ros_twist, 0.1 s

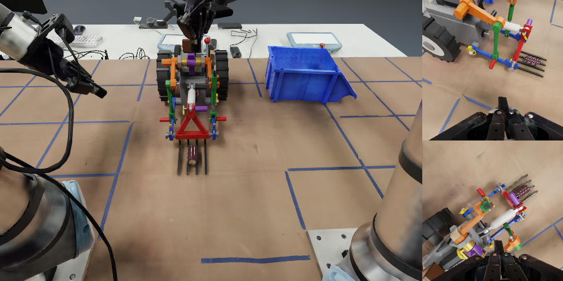R 498 2 289, 0 8 -100, -80 59 5, 1. L 415 246 211, 20 -57 -80, -93 -37 3, 0. Camera -127 -1 562, 71 -5 -70, -5 -100 1

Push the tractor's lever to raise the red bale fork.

right_twist: {linear: {x: 0.257, y: -0.046, z: -0.011}, angular: {x: 0.07, y: -0.07, z: 0.82}}
right_gripper: {position: 0.000}
left_twist: {linear: {x: 0.000, y: 0.000, z: 0.000}, angular: {x: 0.00, y: 0.00, z: 0.00}}
left_gripper: {position: 0.000}
